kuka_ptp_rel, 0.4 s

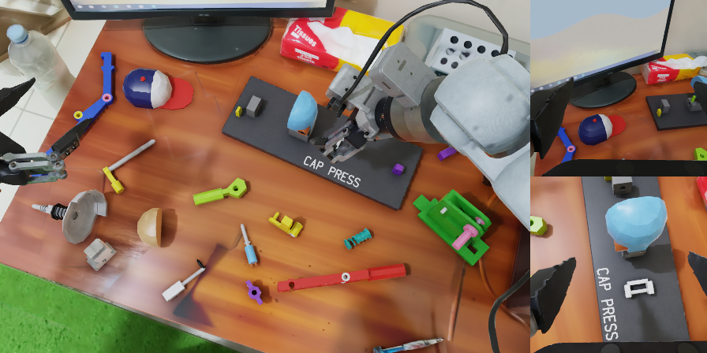R joints 26 57 -66 82 54 -39 -34, 573 18 138, 18 51 -84, 97 -24 6, 84. L joints 102 -56 -71 -134 -49 27 16, 424 333 283, 93 -26 -25, -26 -97 2, 92. Camera 240 4 842, 29 10 -95, 32 -95 0

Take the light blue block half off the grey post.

R: PTP_REL {A1 5.53, A2 6.06, A3 -7.65, A4 -7.57, A5 2.52, A6 4.30, A7 -6.00}
R: GRIP(83.6)
